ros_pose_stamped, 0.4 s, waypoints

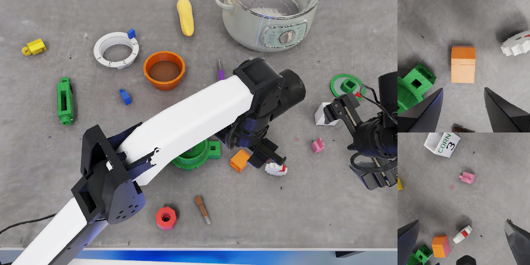R 280 -266 155, 38 9 -92, -77 -51 -37, 88. L 288 -89 76, 0 -1 -100, -63 -77 1, 43. Camera 4 -1 706, 46 0 -89, 3 -100 2
right_pose: {position: {x: 0.2804, y: -0.2665, z: 0.1550}, orientation: {x: -0.857, y: 0.475, z: -0.149, w: 0.134}}
right_gripper: {position: 0.0880}
left_pose: {position: {x: 0.2877, y: -0.0894, z: 0.0760}, orientation: {x: 0.942, y: -0.337, z: 0.002, w: 0.007}}
left_gripper: {position: 0.0432}

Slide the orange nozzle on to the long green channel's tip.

right_pose: {position: {x: 0.2816, y: -0.2774, z: 0.1604}, orientation: {x: -0.856, y: 0.470, z: -0.173, w: 0.126}}
right_gripper: {position: 0.0884}
left_pose: {position: {x: 0.2918, y: -0.0943, z: 0.0661}, orientation: {x: 0.937, y: -0.349, z: 0.005, w: 0.006}}
left_gripper: {position: 0.0441}
